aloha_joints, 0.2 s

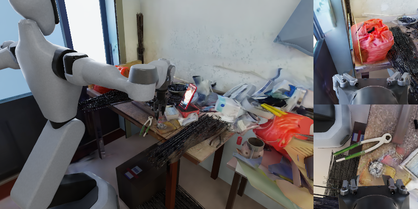R joints -155 2 116 112 4 -19 -80, 329 -422 75, 5 7 -100, 100 -2 5, 59. L joints 134 -52 -110 -124 -52 34 49, 300 437 220, 74 -33 -58, -40 -92 1, 90. Camera -518 -931 681, 75 47 -47, 53 -85 0
[2.337, -0.902, -1.928, -2.160, -0.910, 0.589, 0.859, 1.00, -2.711, 0.035, 2.022, 1.949, 0.067, -0.339, -1.400, 0.66]

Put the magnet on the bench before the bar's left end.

[2.337, -0.902, -1.928, -2.160, -0.910, 0.589, 0.859, 1.00, -2.731, -0.056, 2.004, 1.940, -0.021, -0.331, -1.446, 0.64]
